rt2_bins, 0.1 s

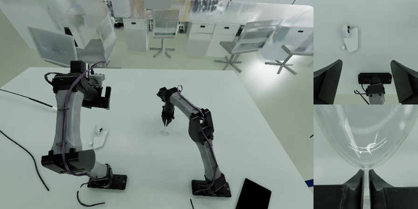R 347 -28 72, -6 3 -100, -12 -99 -2, 7. L 279 321 315, 47 0 -88, -2 -100 -1, 87. Camera -107 28 848, 62 1 -78, 6 -100 3

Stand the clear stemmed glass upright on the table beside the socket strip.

0 137 132 130 129 115 132 255 128 128 128 128 128 128 0
